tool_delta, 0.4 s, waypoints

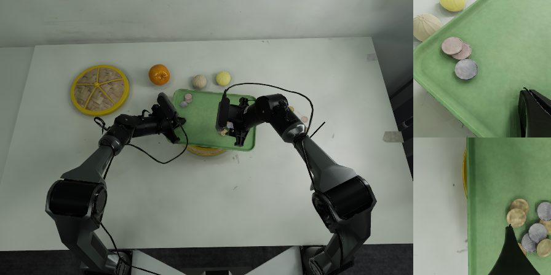R 60 790 337, -38 91 15, 13 -10 99, 39. L -97 831 376, 64 66 39, 52 0 -85, 0. Camera 912, -2 93 36, 100 2 0

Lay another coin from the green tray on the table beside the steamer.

R498494542502501500501
